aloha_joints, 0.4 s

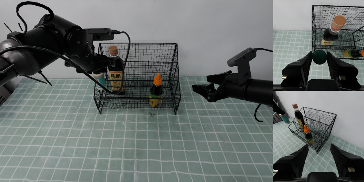R joints -5 70 -43 73 36 -91, 344 -192 231, 70 51 -49, 59 -81 -1, 67. L joints -24 93 -87 14 57 -29, 399 164 251, 56 1 -83, 0 -100 -1, 41. Camera 10 23 553, 69 1 -73, 0 -100 -2
[-0.411, 1.623, -1.511, 0.252, 0.989, -0.508, 0.41, -0.082, 1.227, -0.750, 1.281, 0.626, -1.589, 0.67]

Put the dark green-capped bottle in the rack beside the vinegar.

[-0.457, 1.615, -1.480, 0.278, 0.967, -0.549, 0.00, -0.082, 1.227, -0.750, 1.281, 0.626, -1.589, 0.67]
